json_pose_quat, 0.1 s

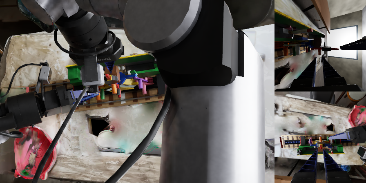R 368 -9 237, -25 -2 -97, -12 99 2, 20. L 332 42 162, 39 -84 -37, 5 -38 92, 21. Camera 142 -205 855, 26 17 -95, 3 -99 -17
{"right": {"position": [0.368, -0.009, 0.237], "rotation": [0.124, 0.063, -0.990, 0.000], "gripper": 0.020}, "left": {"position": [0.332, 0.042, 0.162], "rotation": [0.540, 0.817, 0.130, 0.154], "gripper": 0.021}}

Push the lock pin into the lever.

{"right": {"position": [0.375, -0.006, 0.255], "rotation": [0.120, 0.063, -0.991, -0.005], "gripper": 0.021}, "left": {"rotation": [0.540, 0.818, 0.129, 0.154]}}
